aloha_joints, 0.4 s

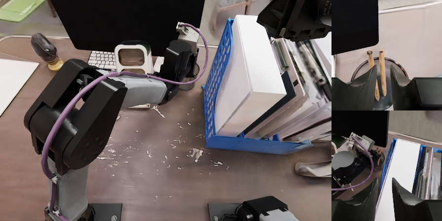R joints 10 65 89 -44 0 0, 318 -173 405, 93 17 -34, 18 -98 0, 20. L joints -35 124 77 32 -8 -8, 507 -98 112, 87 -43 -25, -42 -90 9, 20. Camera 55 -1 557, 48 0 -88, 0 -100 0
[-0.608, 2.157, 1.340, 0.562, -0.141, -0.131, 0.23, 0.178, 1.129, 1.555, -0.770, 0.007, -0.002, 0.23]

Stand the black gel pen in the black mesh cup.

[-0.598, 2.085, 1.339, 0.488, -0.139, -0.131, 0.24, 0.178, 1.129, 1.555, -0.770, 0.007, -0.002, 0.24]
